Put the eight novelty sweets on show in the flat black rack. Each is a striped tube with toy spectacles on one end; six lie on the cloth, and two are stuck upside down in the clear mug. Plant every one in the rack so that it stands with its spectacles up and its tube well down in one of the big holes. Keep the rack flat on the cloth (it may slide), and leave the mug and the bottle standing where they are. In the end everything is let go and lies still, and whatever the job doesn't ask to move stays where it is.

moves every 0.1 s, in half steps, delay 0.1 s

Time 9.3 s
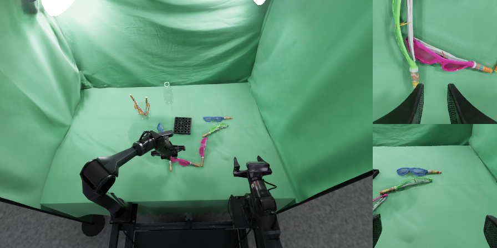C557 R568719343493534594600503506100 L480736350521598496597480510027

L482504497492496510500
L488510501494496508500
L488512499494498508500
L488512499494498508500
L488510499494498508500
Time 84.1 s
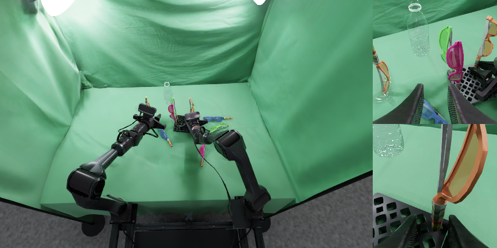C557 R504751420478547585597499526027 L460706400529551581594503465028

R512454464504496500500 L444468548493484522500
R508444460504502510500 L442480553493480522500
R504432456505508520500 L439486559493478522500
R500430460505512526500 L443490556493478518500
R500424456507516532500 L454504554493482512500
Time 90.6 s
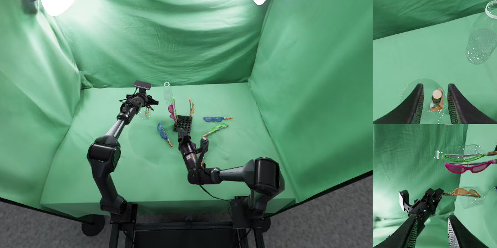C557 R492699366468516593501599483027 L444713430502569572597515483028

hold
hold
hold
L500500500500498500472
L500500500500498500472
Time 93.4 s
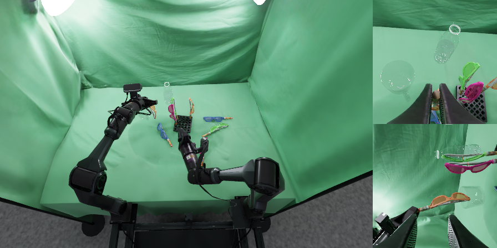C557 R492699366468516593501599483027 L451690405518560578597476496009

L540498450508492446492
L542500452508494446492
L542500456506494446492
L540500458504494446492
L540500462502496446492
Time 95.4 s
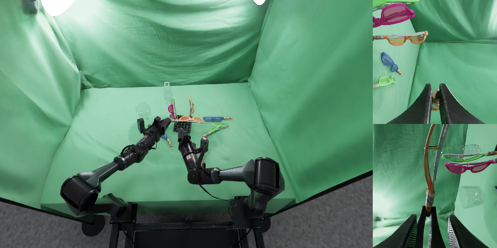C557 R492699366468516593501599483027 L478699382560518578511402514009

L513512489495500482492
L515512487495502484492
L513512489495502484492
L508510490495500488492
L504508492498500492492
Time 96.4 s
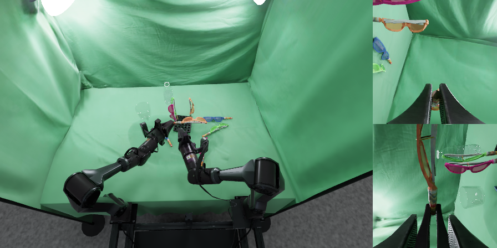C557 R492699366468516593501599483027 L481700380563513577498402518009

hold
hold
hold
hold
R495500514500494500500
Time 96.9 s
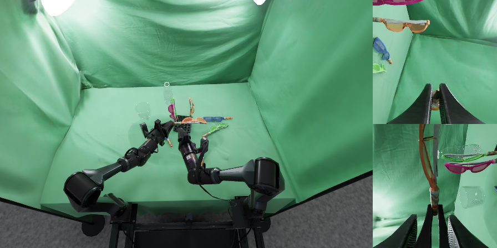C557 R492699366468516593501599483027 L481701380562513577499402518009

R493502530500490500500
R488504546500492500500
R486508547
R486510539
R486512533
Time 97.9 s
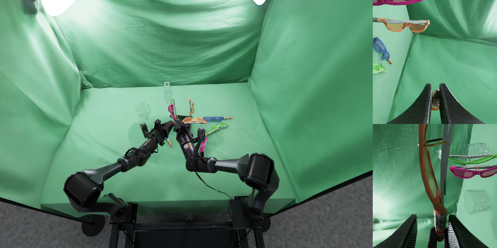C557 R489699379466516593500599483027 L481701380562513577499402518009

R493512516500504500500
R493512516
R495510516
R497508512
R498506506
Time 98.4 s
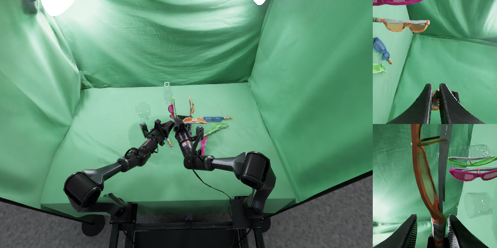C557 R488700381467516593500599484027 L481701380562513577499402518009

R498508502
R498508502
R500508502
R500508502
R500506502
R500504500
hold
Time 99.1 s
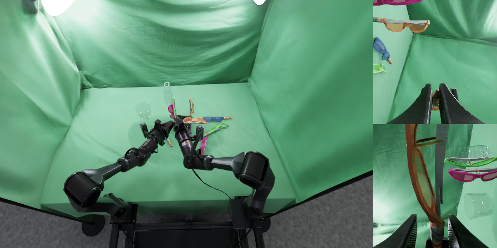C557 R488701382467516593500599483027 L481701380562513577499402518009

hold
hold
R500500500500502500473
R500500500500502500473
R500500500500502500486
R500498500500502500493
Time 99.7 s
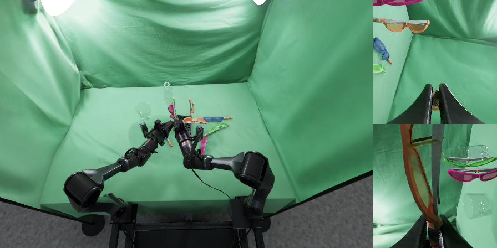C557 R487701382467516593500599483007 L481701380562513577499402518009

R500498500500502500494
R502498500500502500494
hold
hold
hold
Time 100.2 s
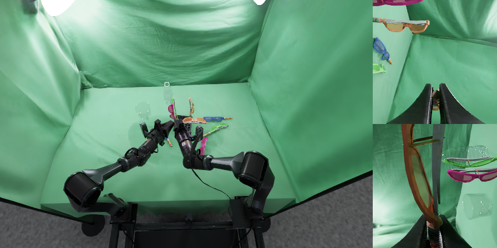C557 R487701382468517593501598483007 L481701380562513577499402518009

hold
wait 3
L502500500500500500520
L500500500498500500520
L500500500500500500515
hold
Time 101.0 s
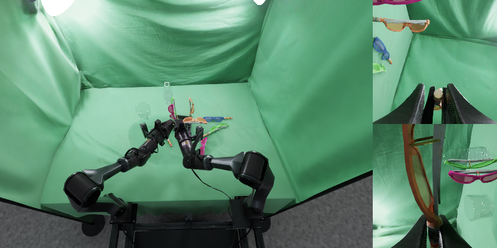C557 R488701382469516594500599483007 L481701380563513577498402518027

R498502498
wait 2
L491498488
L479496477
L464494456502498500500
L454494444504498498500
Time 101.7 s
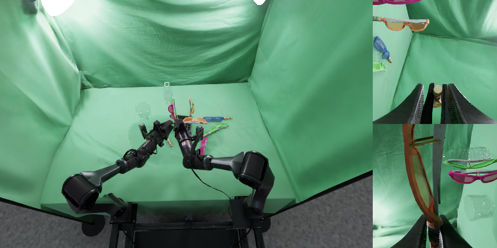C557 R488701382469516594500599483007 L479700377563512577498401517027

L456496450510500510500
L464496462515502523500
L473494475518504535500
L477498483522504541500
L480500489522504545500
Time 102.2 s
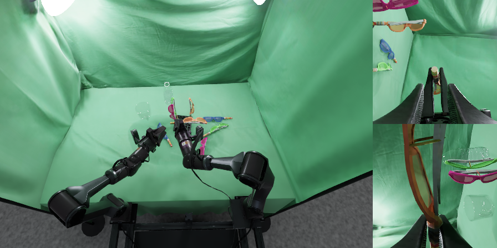C557 R488701382469516594500599483007 L472698369562513577511401508027

L482502493522504547500
L484504495520504547500
L484500499520504547500
R498504508502496490493 L486496501522504545500
R495506514503494480493 L488492505522504545500
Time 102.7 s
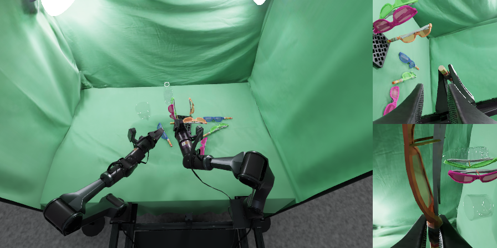C557 R488701382468516593500598483007 L469699368560522577540409495027

R489508514505488468493 L488490507522504545500
R483508511510484458493 L488490507522506545500
R478508509512480454493 L488490509522506545500
R474508505512478454493 L488490509520506545500
R476512505512478454493 L487492511520504545500
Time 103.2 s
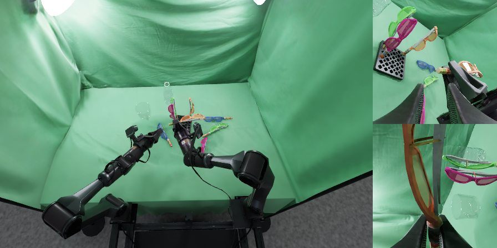C557 R485703383462521590526596488007 L467699369556529578565426481027

R478514505512480452493 L485492511520504545500
R482518509512480452493 L483494511520506547500
R486520509512480452493 L481494513518504545500
R491524514512480452493 L481494513516504545500
R493526516512480452493 L481494513518506547500
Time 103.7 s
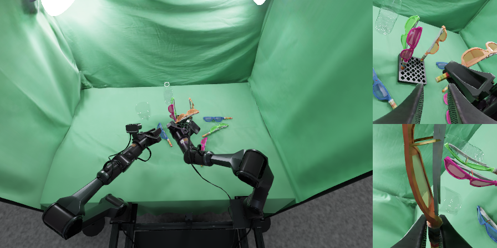C557 R482707383457528586555584500007 L465699371549536579583452470027

R497528520512480452493 L479496513516504547500
R501530522510482452493 L477498515516504547500
R507534526510482452493 L473502515514504547500
R509538528510482452493 L471504515512504547500
R515542533510482452493 L469506515510502542500
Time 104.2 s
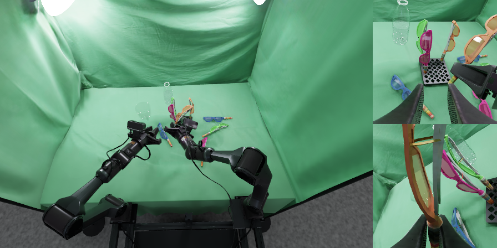C557 R483715387456538581577562513007 L461700372541543581591482463027

R516544537510482452493 L467508513508500540500
R522548543508482452493 L475506511505500526500
R526550545508482452493 L486500507503498514500
R530554551506482452493 L492496508
R530554553506482454493 L494494506
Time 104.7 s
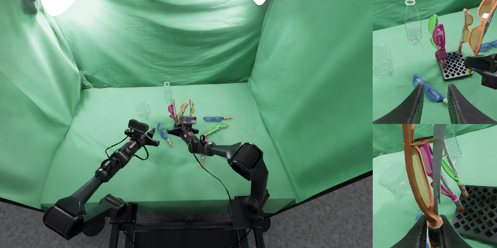C557 R488725394460549578590534525007 L458701373534547582592500461027

R520538541504488466493 L496494506
R518532537503488472493 L496494506
R516528535503490476493 L496496506
R518528537503492478493 L498498504
R516524535503492480493
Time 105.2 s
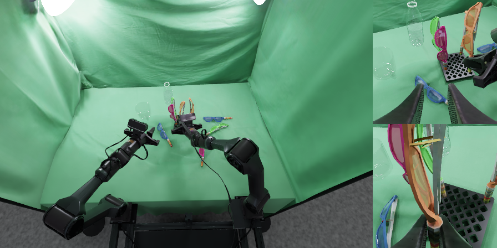C557 R493733401464556575593515533007 L457700374533546582593500462028

R511516527503494486493
R505512522505494488493
R503510522504494490493
R503508522504492490493
R503508522502494490493
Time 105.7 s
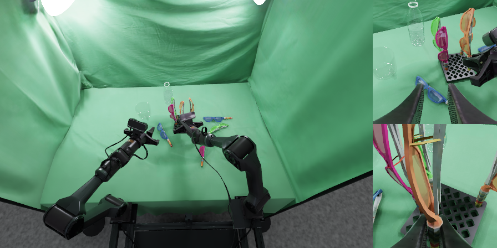C557 R494737404465558573592507538007 L457700374533546582593500463028

R503508522502494490493
R501508522502494490493
R503506518502496492493
R503502514
R504498510
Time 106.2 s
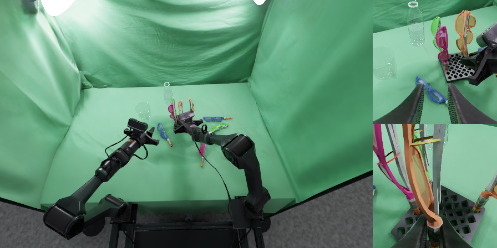C557 R494739407465560572590501543007 L457700374533546582593500463028

R502498510
R502498510
R502496510
R502498506
R502500504
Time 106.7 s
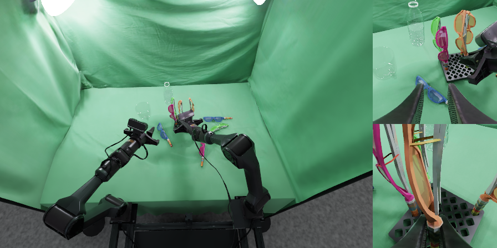C557 R494739408465559573590500543007 L457700374533546582593500463028

hold
hold
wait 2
R493510514500502502493
R485522529
R482534533
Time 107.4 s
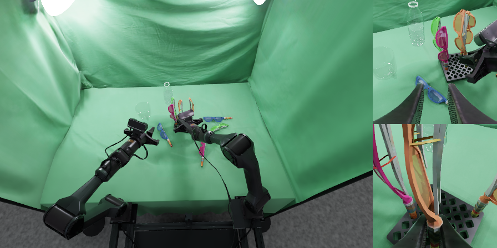C557 R493741411466559573591501542007 L457700374533546582593500463028

R485538529498502500493
R489538518
R494534510498500496493
R490524502
R486520495498498498493
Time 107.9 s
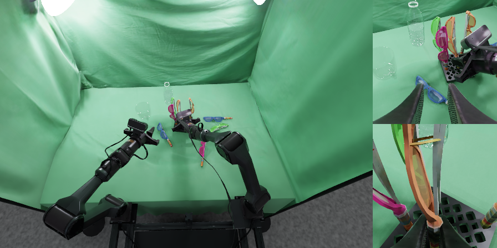C557 R491746414467560573591501541007 L457700374533546582593500463028

R496518494
R508518496496500498493
R516516499496502496493
R520516501
R512516497
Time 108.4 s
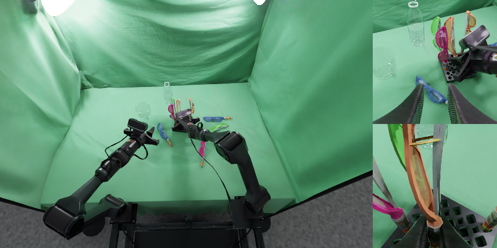C557 R492747415467560573592501540007 L457700374533546582593500463028

R498512494
R492510494500498498493
R492508496
R492506498
R492506498
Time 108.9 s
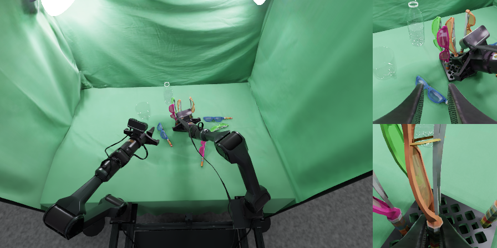C557 R492748416468561573592500540007 L457700374533546582593500463028

R494506494516498507493
R498504490529498513493
R499506484535498518493
R497508480537496518493
R495506482524496511493
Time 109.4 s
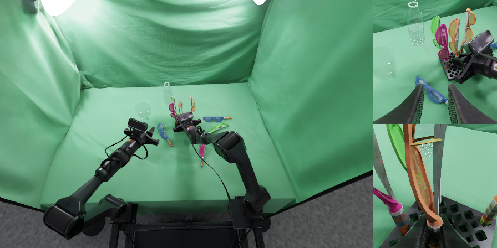C557 R493748415465545582592500539007 L457700374533546582593500463028

R493504486510498504493
R492504490496498498493
R492504492490496496493
R492504492490496496493
R494504490492498496493
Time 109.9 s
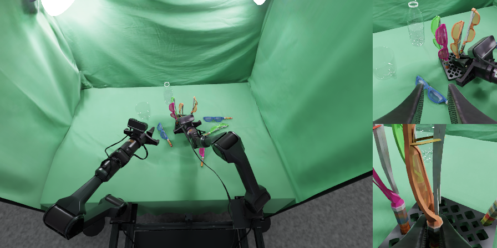C557 R492748415464543583592501540007 L457700374533546582593500463028

R494504490
R496504492
R496504492
R496502492
R496502492
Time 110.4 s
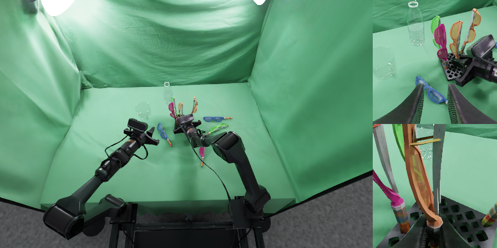C557 R492748415464544582592500540007 L457700374533546582593500463028

R496502494
R496502494
R496502496
R498502496
hold
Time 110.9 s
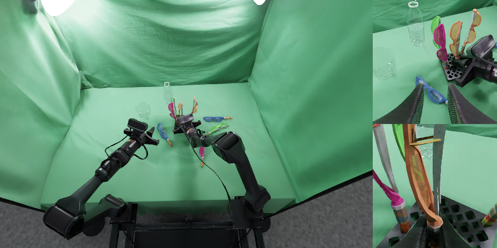C557 R492748414464545582592500540007 L457700374533546582593500463028

hold
hold
hold
R502502498500500500521
R502502500500500500521
R500502500500500500516
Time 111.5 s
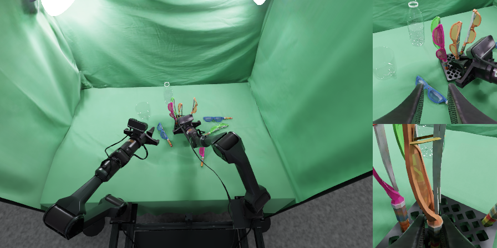C557 R492749414464546581592500540026 L457700374533546582593500463028

R500496504
R500496504
R500496504
R500496504
R506492490
R511488474500498498500
R522480453498496496500
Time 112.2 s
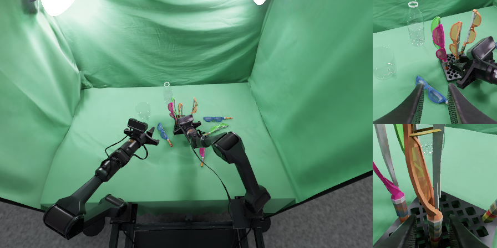C557 R493749412465547581592500540027 L457700374533546582593500463028

R525472437496494496500
R530468447495488488500
R534468463493482480500
R547474480489476467500
R564478493488474459500
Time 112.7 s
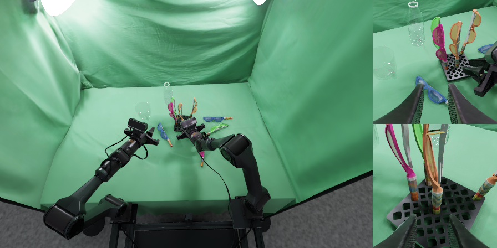C557 R498743402462554575587494548027 L457700374533546582593500463028

R580484504488474455500
R584488508488474455500
R585490514488476455500
R583486520490476456500
R581482526492476456500
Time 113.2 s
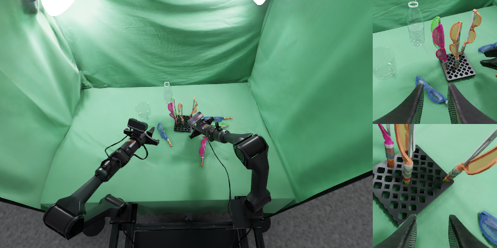C557 R514741404468571563573477564027 L457700374533546582593500463028

R581482528492476456500
R583484528490476456500
R583486528488476457500
R581488528486476457500
R579492526486476457500
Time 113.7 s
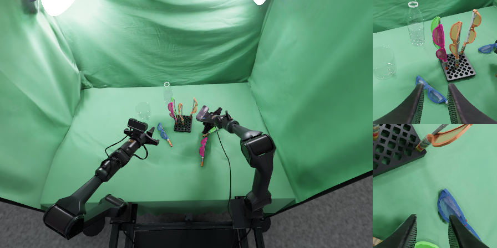C557 R530737409480583552553464577027 L457700374533546582593500463028

R579500526484476457500
R579504524482476457500
R577506523480478457500
R575508523478478457500
R573510521476480459500
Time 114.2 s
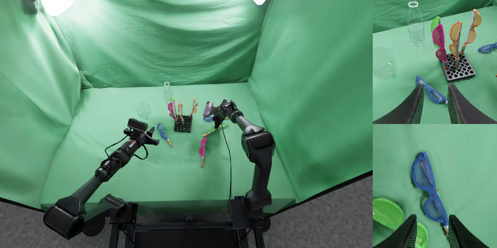C557 R544737414497592540528462588027 L457700374533546582593500463028

R567512519478482463500
R552510512481486471500
R542512508483488475500
R536512508485490479500
R534512508485490479500
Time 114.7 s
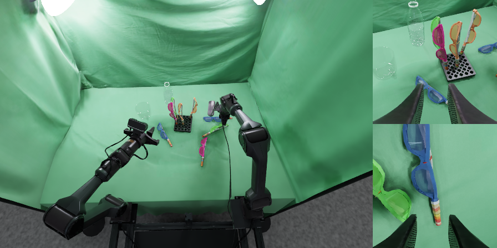C557 R553740418513595528510470595027 L457700374533546582593500463028

R532510507487492483500
R526506505491494488500
R522508503491496488500
R520512503489494487500
R520516503487494485500
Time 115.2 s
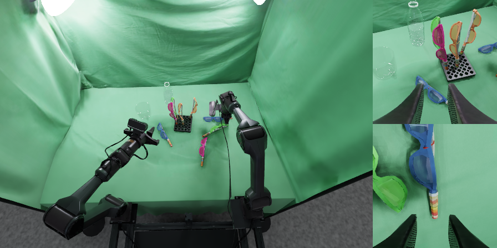C557 R556741419519595524504475597027 L457700374533546582593500463028

R516514503489492487500
R512508501492496492500
R508502500496498494500
R506500500
R504500500
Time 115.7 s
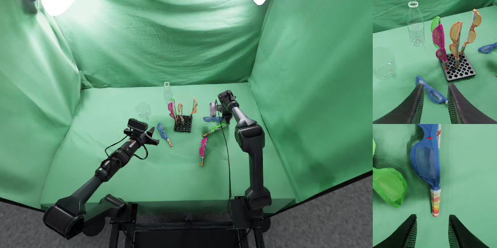C557 R557743419523595520501479598027 L457700374533546582593500463028

R504500500
hold
hold
hold
hold
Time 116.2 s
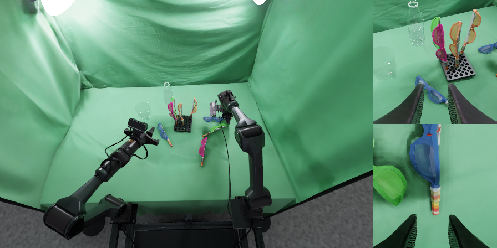C557 R558743419524595520500480598027 L457700374533546582593500463028

R496518506496498500500
R493534512492498500500
R494532510492498498500
R498534506492500500500
R500530504
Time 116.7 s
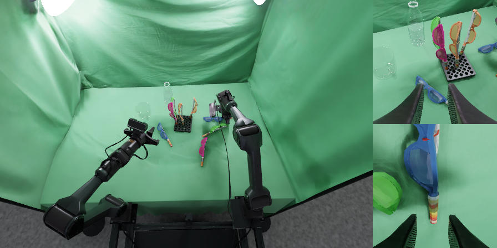C557 R558748421525595516500483599027 L457700374533546582593500463028

R502528504496500500500
R500526502
R498522504496500500500
R500516506
R500514506
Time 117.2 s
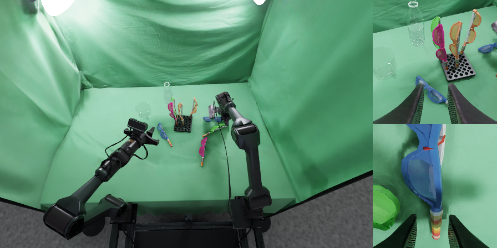C557 R558754422526596513500486599027 L457700374533546582593500463028

R502514502498502502500
R504516500
R504512500
R504508500
R504508500
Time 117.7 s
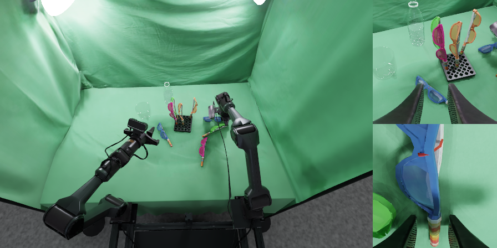C557 R558755422526596513500487599027 L457700374533546582593500463028

R504508500
R504508500
R504508500
R504508500
R502508498
R502506498
R500506498
R500506498
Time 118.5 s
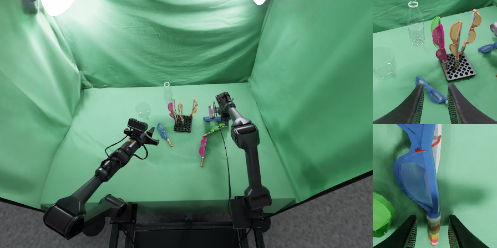C557 R558755422525596513501487599027 L457700374533546582593500463028

R500506498
R500506498
R500506498
R500504498
R500504498
R500504498
R500504498
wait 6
R500504498498500500472
R500506498498500500472
R500506500500500500485
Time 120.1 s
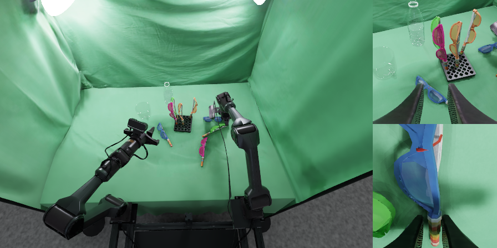C557 R558755422525596512501487599009 L457700374533546582593500463028

R500504502500500500492
R494494496504504506492
R488484491509510514492
R475468475515516527492
R462454460518522537492
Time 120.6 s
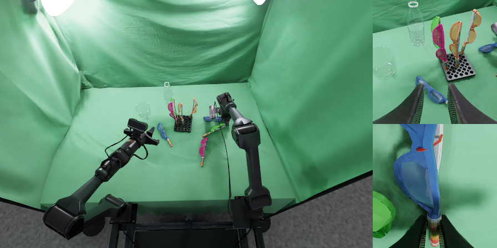C557 R558755421521597515503484599009 L457700374533546582593500463028

R446442450520524543492
R436430451524526543492
R434420459528526541492
R432414463530526541492
R431416467532526541492
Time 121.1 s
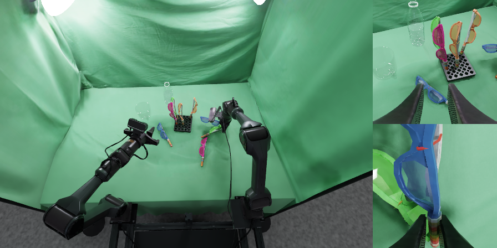C557 R550749407499598521526480595009 L457700374533546582593500463028

R428418465532526541492
R425420467532526541492
R425420467530526541492
R427422471530528541492
R429424471530528541492
